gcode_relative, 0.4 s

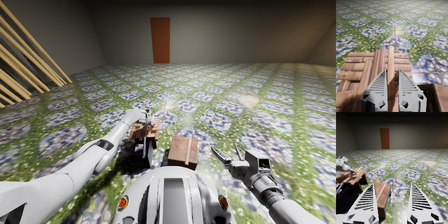R 334 -277 533, 92 -2 -40, -2 -100 0, 119. L 729 189 341, 62 -4 -78, -6 -100 0, 42. Base. Camera 40 24 987, 81 0 -59, 0 -100 0

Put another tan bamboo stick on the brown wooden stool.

T1 G91 G1 X0.0 Y0.0 Z0.0 A0.0 B0.0 C0.0 S118.9
T2 G91 G1 X-0.5 Y0.2 Z-0.8 A0.0 B0.0 C0.0 S40.3
